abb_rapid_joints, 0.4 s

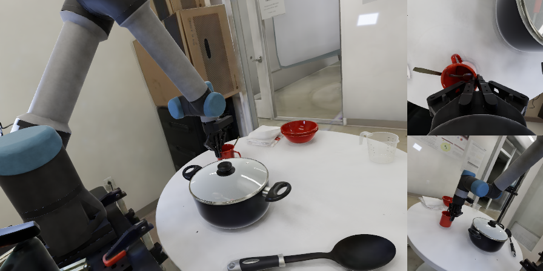R joints -178 -50 112 -152 -90 84, 551 155 81, -1 0 -100, -99 -15 1, 5. Camera 62 -522 467, 51 79 -33, 77 -60 -24
MoveAbsJ [-177.9,-49.8,111.9,-152.0,-89.9,83.5], vmax, fine, tool0;
g_MoveTo 4.8;

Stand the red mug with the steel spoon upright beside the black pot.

MoveAbsJ [-177.9,-50.1,111.9,-151.7,-89.9,83.5], vmax, fine, tool0;
g_MoveTo 29.8;
